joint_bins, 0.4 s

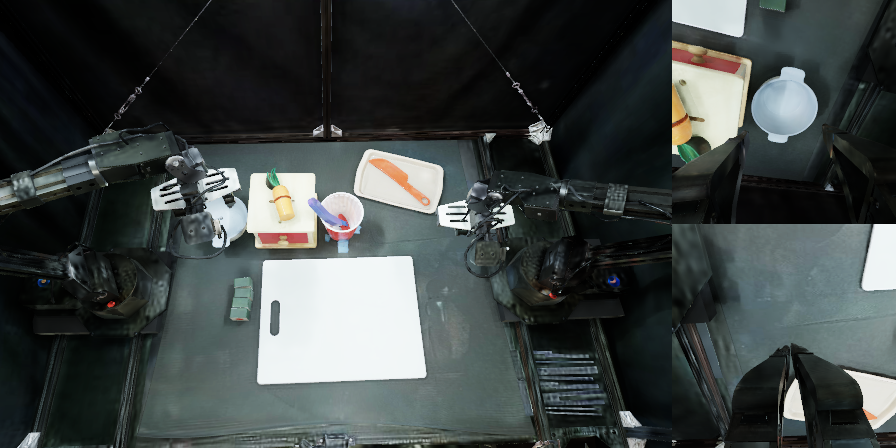R joints -28 -25 52 0 62 -116, 97 -293 100, 1 0 -100, 2 100 0, 0. L joints 25 -19 26 0 81 99, 118 236 203, 0 0 -100, -26 97 0, 64. Camera -239 9 919, 40 -3 -91, -3 -100 1

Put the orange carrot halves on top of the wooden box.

128 128 128 128 128 128 0 127 117 140 128 127 127 238
